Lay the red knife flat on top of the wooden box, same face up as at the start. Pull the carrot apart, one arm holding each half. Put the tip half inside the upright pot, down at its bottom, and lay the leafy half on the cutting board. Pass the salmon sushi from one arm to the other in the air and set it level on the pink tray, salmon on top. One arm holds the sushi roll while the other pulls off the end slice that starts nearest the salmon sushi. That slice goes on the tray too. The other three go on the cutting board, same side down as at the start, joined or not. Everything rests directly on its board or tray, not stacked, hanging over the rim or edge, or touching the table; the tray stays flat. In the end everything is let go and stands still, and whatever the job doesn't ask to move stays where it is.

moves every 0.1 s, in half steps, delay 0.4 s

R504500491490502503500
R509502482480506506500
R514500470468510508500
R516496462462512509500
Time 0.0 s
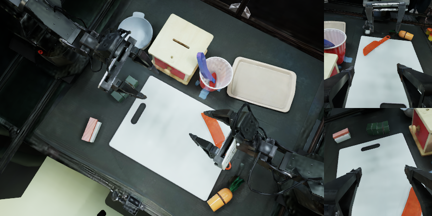C581 R525640263421545542555521580069 L494634287584532457459487410069

R516496453457512509500
R516498453456512507500
R516500453455512506500
R516500453457514505500
R517500455457514505500
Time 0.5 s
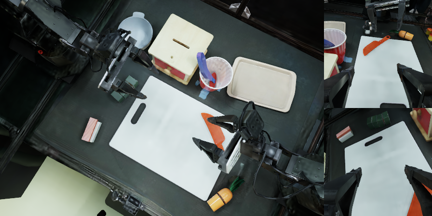C581 R528641258423551537560541568069 L494634287584532457459487410069

R518500452457516505500
R518500452458516502500
R516500453462516500500
R517502455465514498500
R517502455467512497500
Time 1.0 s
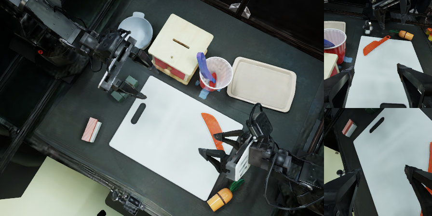C581 R532641249424559528565563543069 L494634287584532457459487410069

R519502454466512495500
R519504454463514495500
R519504454463516495500
R519502454462516493500
R518502452464516492500 L516506487508504507484
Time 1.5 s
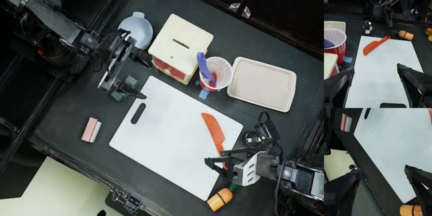C581 R536641240428566519569572512069 L494634287584532457459487410069

R517500455466516491500 L531512477517506516484
R512498455468516492500 L552516461526510523490
R512496458470516491500 L563516453527512526500
R505494470481510494500 L549508465518508517500
R505490470481510494500 L548506463518510517500
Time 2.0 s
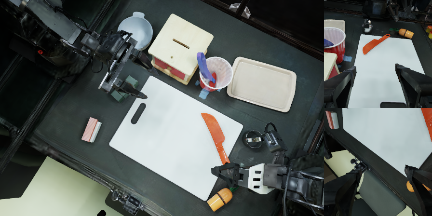C581 R541642231434574509572567481069 L495636286582538457457490410054

R505490468477514492500 L556508457522512520500
R502490474483510493500 L547504464517510516500
R503490471483510493500 L549504465517512516500
R505490466479512491500 L556506457518516517500
R503490471485510492500 L547502466513512516500
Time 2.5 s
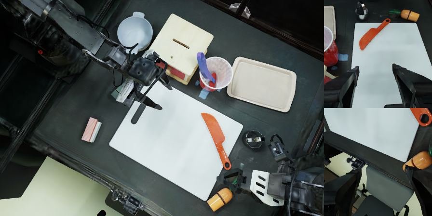C581 R544643224440580502573555459069 L506641278570559460451498413053

R505492470484510491500 L550502462513512516500
R507492467482514487500 L559504457514516518500
R503490471486510491500 L547500466511512512500
R505492470487510489500 L550498467509514513500
R506492465484514486500 L558500460512520514500
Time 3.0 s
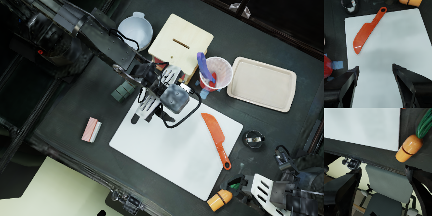C581 R547643218446584497572543446069 L515645270556574462441503419053

R503492471487510489500 L549496469508516511500
R505494470488510486500 L550496467507516512500
R507496467486514482500 L560494459507520512500
R504494473489510488500 L548492468505516509500
R506494469490510485500 L549492465504518507500
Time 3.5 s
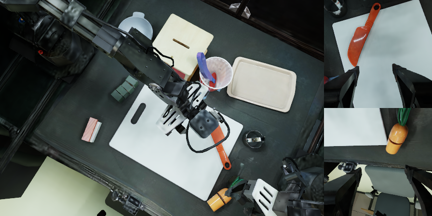C581 R550643212454589492569529433069 L525650262540584465430504429053

R509496466490514481500 L559492457505524509500
R506496469492510484500 L548488468503518505500
R506496469494510485500 L549488465502520504500
R507496467494516480500 L560486459501526502500
R506496469496512484500 L546484467498522501500
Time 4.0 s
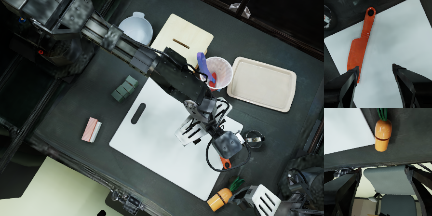C581 R552643207465593488563514424069 L535654255526590466419501441053

R505502475497508486500 L541488471496518497500
R502508478498508488500 L541488474494516494500
R503508480498508488500 L533490478495514496500
R499514485497504495500 L520488487494508494500
R496520493 L512490493494502494500
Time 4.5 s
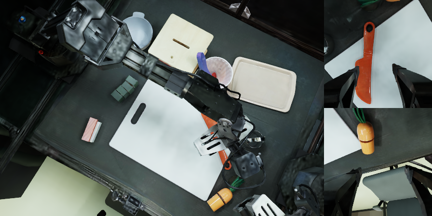C581 R555644201475596488557504418069 L544659248515592465410498455053

R497524495 L509488495494500494500
R501526497 L506492499
R503518496 L504488498
R503516496 L504484498
R504518498 L504486498
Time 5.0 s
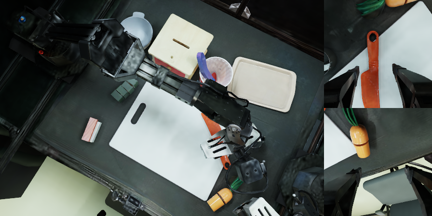C581 R555647199478597487554501416069 L548664245514592464408499461053

R503522496 L504488498
R504522498 L505488497
R504516498 L504484498
R504510498 L504480500
R503506496 L504474498
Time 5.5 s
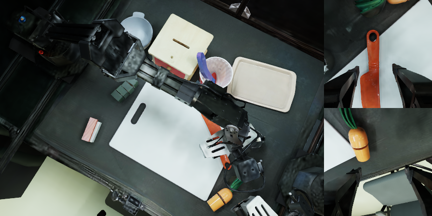C581 R554651199478597487554501416069 L548667245514592464408499462053

R504506498 L505472497
R501504497 L505470497
R503504496 L505472497
R504504498 L505468497
R504504498 L505470497
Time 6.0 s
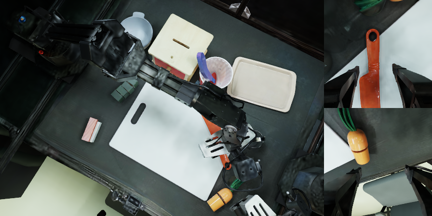C581 R555653199478597487554501416069 L548669245514592464408499462053

R504504498 L505468497
R504504498 L505470497
R501504497 L505468497
R501504497 L505468497
L505468497
L505468497
L506478499
L507488501
L505506502
L505514504
L503518505
L504512503499498498500
L504510503
L502512504
L500516504
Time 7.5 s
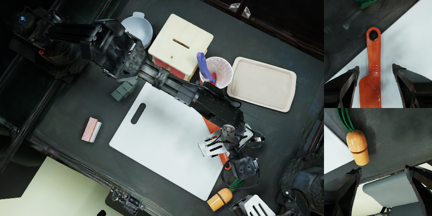C581 R555653199478597487554501416069 L548674245515592463408499462053

L500512504
L497516504
L496522505
L496524505
L496524505
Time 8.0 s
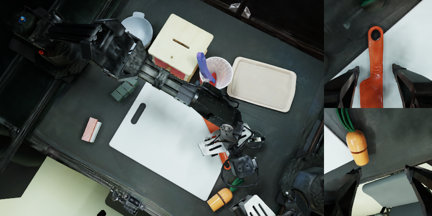C581 R555653199479597487554501416069 L549675245516591462408500461053

L494524506503500505500
L492524506503500505460
L492524506503500505460
L488524504502500508461
L483524498502502508480
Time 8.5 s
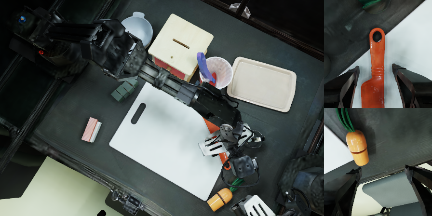C581 R555653199479597487554501416069 L550675245517591461408501461052

L482524496502502508481
L482526496504502507481
L482526496504502507490
L482526496504502507490
L482522496504502507490
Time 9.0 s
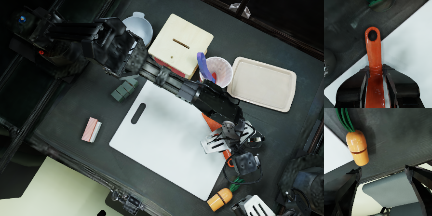C581 R555653199479597487554501416069 L551675247519590461408502460021

L482526496504502507490
L482526496504502507490
L482524496504502507490
L482526496504502507490
L482524496504502507490
L482524496504502507490
L482526496504502507490
L482526496504502507490
L482526496504502507490
L482524496504502507490
L482526496504502507490
L482510496504502507490
L482492496504502507490
L484464495503502505490
L487434493
L493422490
L493404499498496496490
L491388509497490495490
L492396511496490493490
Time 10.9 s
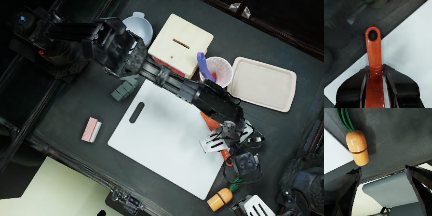C581 R555653199479597487554501416069 L549674248514592464408498460021

L484412529497486495490
L475424547498480496490
L474422557497476495490
L474426566497472495490
L473432569497472495490
